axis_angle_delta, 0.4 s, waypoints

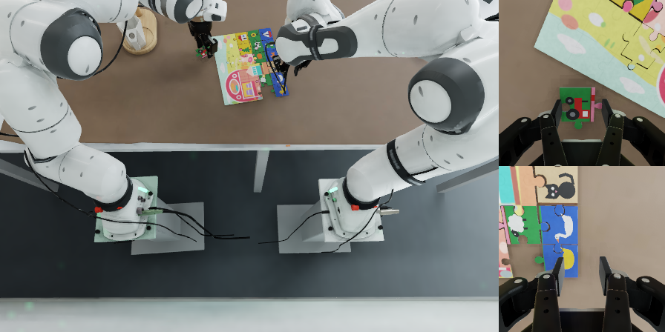R 398 -183 64, 0 -1 -100, 19 -98 1, 40. L 518 125 39, -2 2 -100, -76 -65 0, 57. Camera -250 -27 913, 33 -1 -94, 0 -100 1

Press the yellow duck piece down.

right position: 2.0 -6.0 5.0; rotation: 0.00 -0.94 0.33 0.7; gripper: 7.2
left position: -2.4 -2.1 0.4; rotation: 0.05 0.01 -1.00 15.8; gripper: 4.7
